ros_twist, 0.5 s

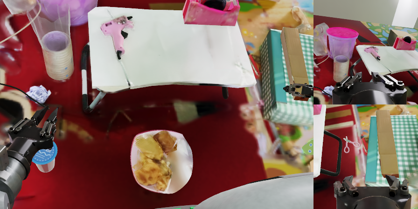R 546 -417 211, 58 1 -81, -8 -99 -7, 78. L 408 304 343, 87 -30 -39, -25 -95 18, 22. Camera 3 205 1080, 49 -17 -86, -9 -99 15

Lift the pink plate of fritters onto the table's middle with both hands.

right_twist: {linear: {x: -0.089, y: 0.067, z: -0.008}, angular: {x: 0.27, y: 0.01, z: 0.01}}
right_gripper: {position: 0.078}
left_twist: {linear: {x: -0.022, y: -0.051, z: -0.075}, angular: {x: -0.20, y: 0.26, z: -0.04}}
left_gripper: {position: 0.022}
